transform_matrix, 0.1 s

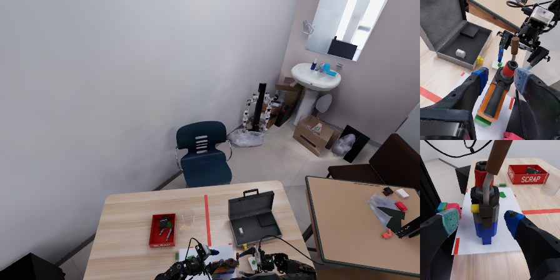R 163 -125 142, 6 99 -15, 100 -6 0, 59. L 182 -31 216, 31 -90 -30, -90 -38 21, 35. Camera -103 26 1256, 70 -5 -71, -8 -100 -1
right matrix: 0.011 0.998 0.061 0.163 0.149 -0.062 0.987 -0.125 0.989 -0.002 -0.150 0.142; gripper: 0.059
left matrix: 0.306 -0.899 0.313 0.182 -0.203 -0.382 -0.901 -0.031 0.930 0.212 -0.300 0.216; gripper: 0.035

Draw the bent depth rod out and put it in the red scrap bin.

right matrix: 0.011 0.998 0.061 0.163 0.150 -0.062 0.987 -0.125 0.989 -0.001 -0.150 0.142; gripper: 0.060
left matrix: 0.281 -0.923 0.264 0.165 -0.185 -0.322 -0.928 -0.068 0.942 0.212 -0.261 0.223; gripper: 0.036
